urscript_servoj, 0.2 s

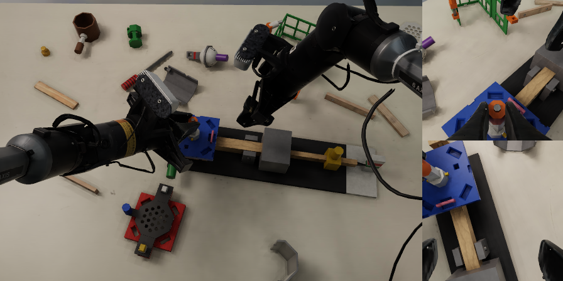R joints 21 109 -80 28 56 -53, 358 -65 130, 7 43 -90, 87 -47 -16, 90. L joints -23 96 -38 60 -31 -38, 323 51 117, 48 -69 -55, -82 -58 1, 15. Camera -4 23 705, 44 -2 -90, -1 -100 1
servoj([0.3726, 1.9031, -1.3941, 0.4823, 0.9735, -0.9231]) # right
rq_move(24) # right
servoj([-0.4100, 1.6809, -0.6643, 1.0495, -0.5415, -0.6630]) # left
rq_move(216) # left

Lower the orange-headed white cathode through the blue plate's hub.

servoj([-0.4061, 1.7083, -0.6592, 0.9887, -0.5713, -0.5983]) # left
rq_move(255) # left
